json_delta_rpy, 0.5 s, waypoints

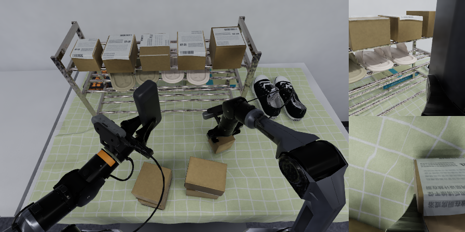R 365 -163 65, 3 1 -100, 36 -93 0, 66. L 276 92 336, 80 -61 -1, -61 -80 0, 24. Camera -5 7 749, 58 3 -82, 0 -100 -3

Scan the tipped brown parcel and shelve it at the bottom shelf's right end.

{"right": {"position": {"x": 39.3, "y": 21.5, "z": 24.8}, "rotation": {"roll": 11.0, "pitch": -26.3, "yaw": -2.3}, "grip": 0.48}, "left": {"position": {"x": 0.0, "y": 0.0, "z": 0.2}, "rotation": {"roll": 0.1, "pitch": 0.5, "yaw": -0.6}, "grip": 0.00}}
